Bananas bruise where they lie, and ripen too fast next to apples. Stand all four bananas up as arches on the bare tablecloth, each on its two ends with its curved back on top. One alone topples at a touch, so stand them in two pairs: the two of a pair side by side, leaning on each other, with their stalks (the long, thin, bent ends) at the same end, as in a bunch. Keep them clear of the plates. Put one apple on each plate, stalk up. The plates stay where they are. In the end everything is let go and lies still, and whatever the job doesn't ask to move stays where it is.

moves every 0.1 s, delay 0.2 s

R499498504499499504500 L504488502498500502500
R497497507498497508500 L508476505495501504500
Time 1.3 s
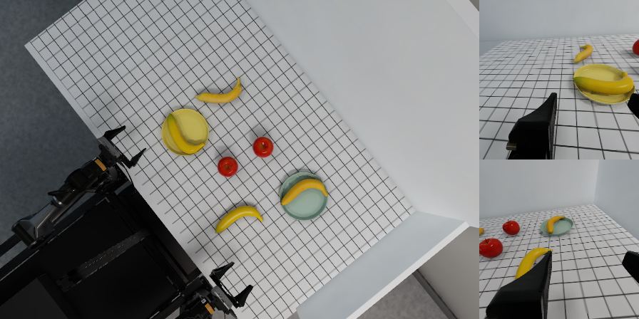C588 R507803161574527562560515422100 L411811279567536565567508426100

R497495511497496512500 L515464509494501504500
R497492513497496513500 L520461513493501504500
R497492514497496514500 L523462514492501505500
R498493511498497510500 L517474510494501503500
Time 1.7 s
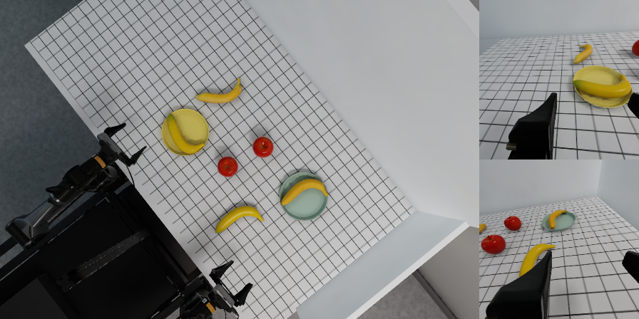C588 R506803163569536563560519422100 L413804281565543563566508426100

R498494512497497510500 L520479511495501504500
R498495514496497511500 L525481515494501505500
R498494516496497513500 L530477519494500506500
R499495512497498509500 L523482515496500503500
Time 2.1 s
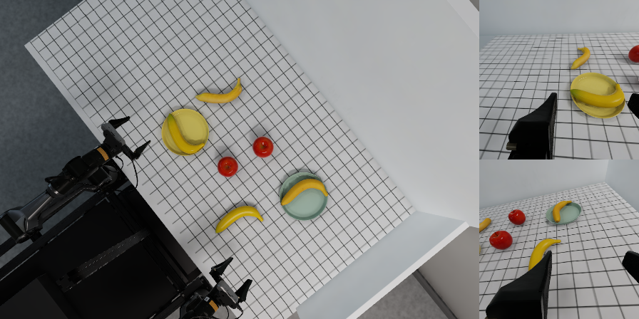C588 R505802166562547563560523424100 L420795285564551558565505424100

R500496513496499509500 L524487515496500503500
R501498515494499510500 L529490517495500504500
R501497517493499512500 L536488520495500505500
R502497512495499508500 L527490515496500503500
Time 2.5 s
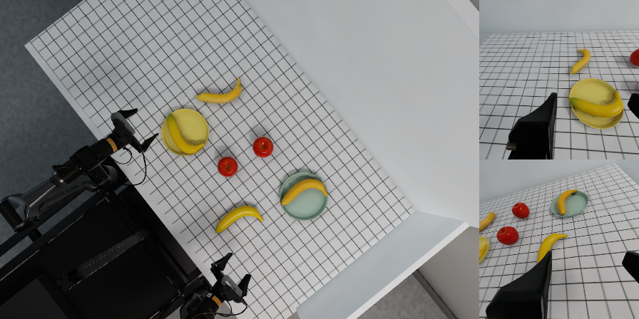C588 R504801171553557563559529424100 L428790291561557555565504424100

R501499513494499507500 L527494515497500504500
R500501517492498509500 L531498517496500505500
R501501520491499511500 L537497520496500505500
R502500514493499508500 L528498515497500503500
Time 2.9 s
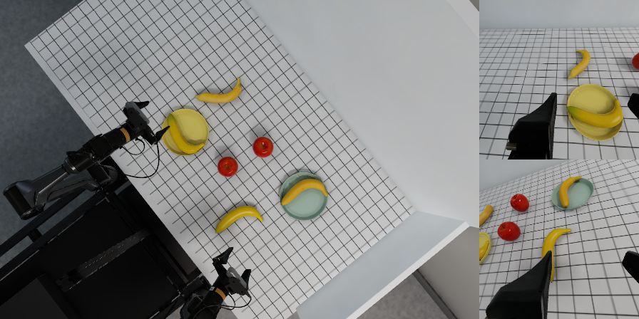C588 R504802175546567559556530423100 L438788297558563552564504424100

R501502515493499507500 L528503513497500504500
R500504518492500508500 L532504514497500504500
R500506522491500510500 L538507517497500504500
R501503516493500507500 L527505513498500503500
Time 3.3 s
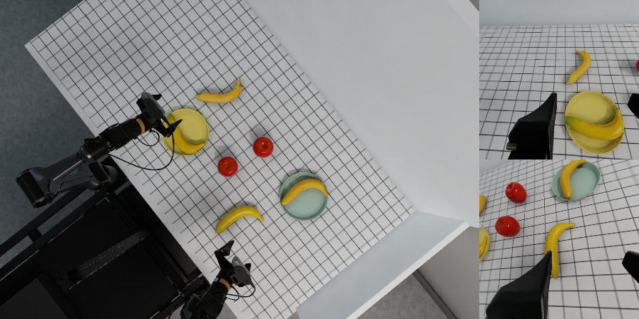C588 R504803180538576553554529421100 L448790302554569549564504423100

R500505517492500506500 L527507512498500503500
R499509520490500507500 L530510513498499504500
R499510524489501509500 L536514515497499504500
R500508516491501506500 L526510510498500503500
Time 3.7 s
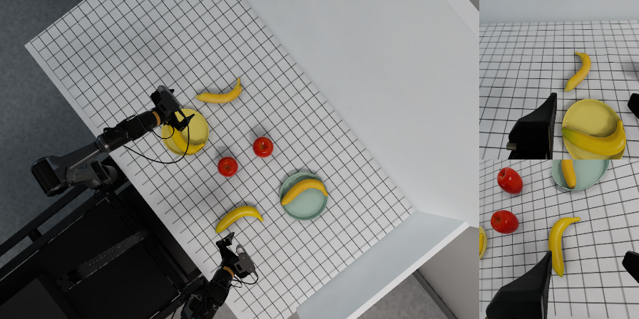C588 R504805186530584546550527418100 L458793307551573546564505423100

R499510517490500505500 L526512509498500503500
R497513520489501505500 L529515509498500504500
R497517524487501506500 L535520511498499504500
R498512516490501504500 L525514508499499503500
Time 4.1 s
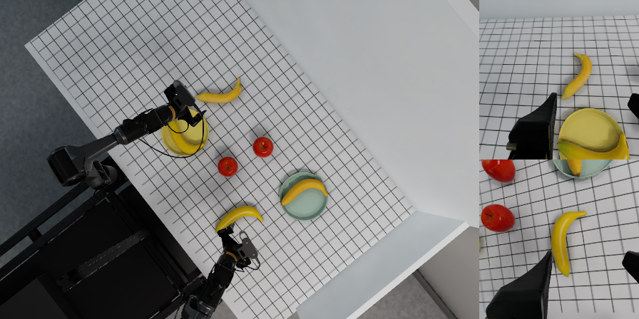C588 R503810193523591535547521415100 L467799311547576544564505423100

R497514516490501503500 L523516507499499503500
R496517518488501503500 L526519507499500504500
R494521522486502503500 L531524508498500504500
R496515515490501502500 L522518505499500503500
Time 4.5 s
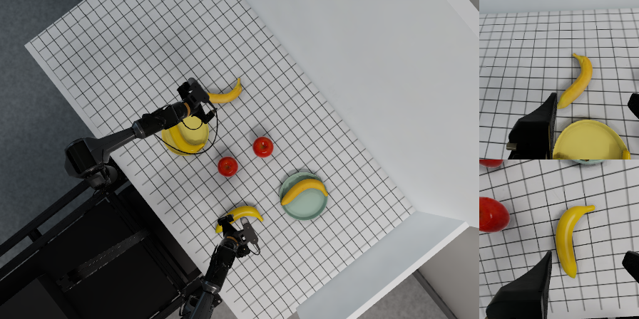C588 R502815199518596524545513412100 L476806314543579543564506423100

R497512510492501501500 L520519504499499503500
R498510508493501500500 L520518504
R498509508493501499500 L521519504499499503500
R498508506494501499500 L518517503
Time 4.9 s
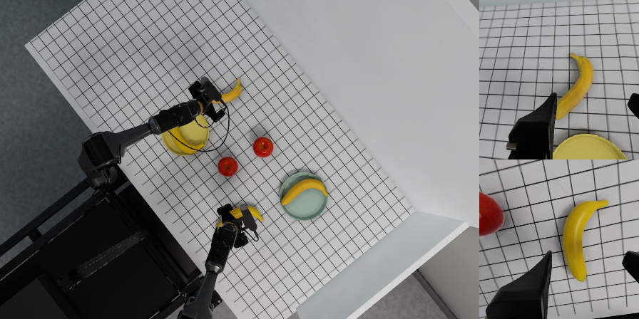C588 R500821205515598513544506410100 L483814316540582541564508423100

R499506505495500500500 L515512503
R500503503497500500500 L512509502500500501500
L510507501
L509506500500500501500
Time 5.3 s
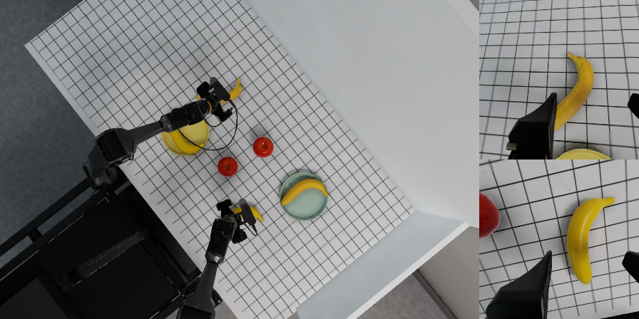C588 R499824207515599508543501410100 L488821318537583541564509424100

L508505500
L508504501
L507504501501499501500
L507504500
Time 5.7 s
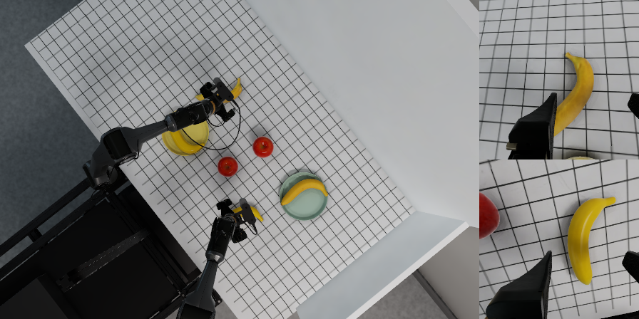C588 R499824207515599507543500410100 L490824318536584540564509423100

L506502499
L504500499
L503498500
L503497500
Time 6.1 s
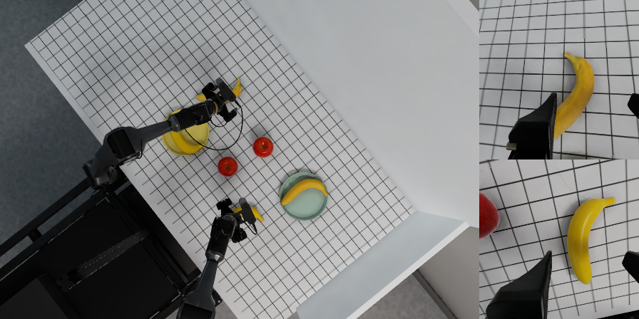C588 R499824207515599507543500410100 L491826318535584541564510424100

L503497500
L502497500
L502497500
hold
